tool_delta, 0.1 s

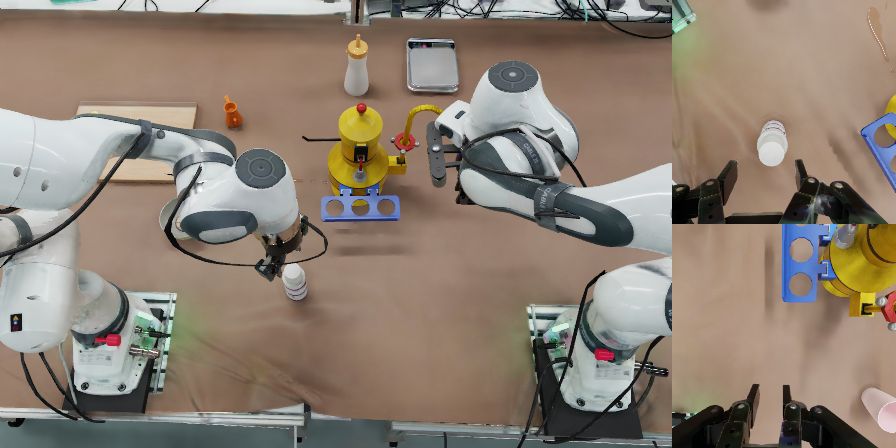R 253 913 517, 0 100 1, -2 -1 100, 24. L -104 964 390, 0 100 0, 53 0 85, 59. Camera 1158, -1 90 44, 100 1 0

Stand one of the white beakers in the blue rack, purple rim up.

R503501502501500500501 L498501521500500500500
